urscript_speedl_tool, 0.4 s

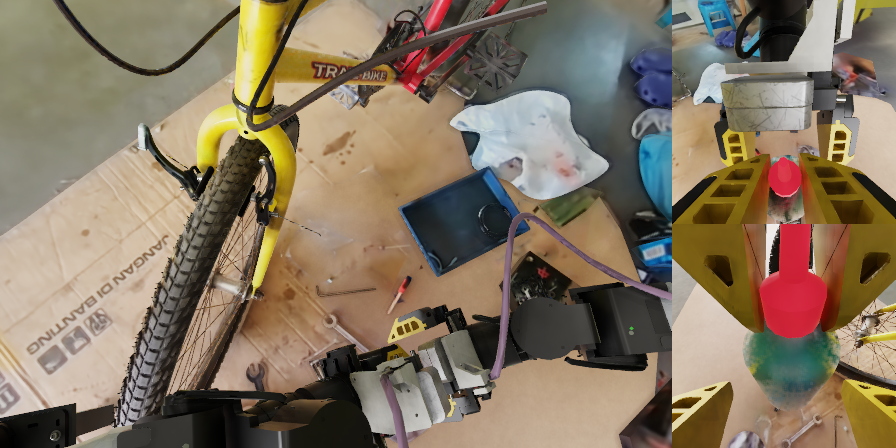R 139 535 -13, -83 49 -27, -32 -1 95, 75. L 120 469 -17, 83 48 27, 31 0 -95, 19. Camera 1061, 8 94 32, 100 -9 0

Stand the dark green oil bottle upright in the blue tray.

speedl(in_tool([0.006, 0.001, 0.019, 0.00, 0.00, -0.01]), a=5) # right
rq_move(55) # right
speedl(in_tool([0.000, 0.001, -0.001, -0.01, -0.01, 0.00]), a=5) # left
rq_move(237) # left
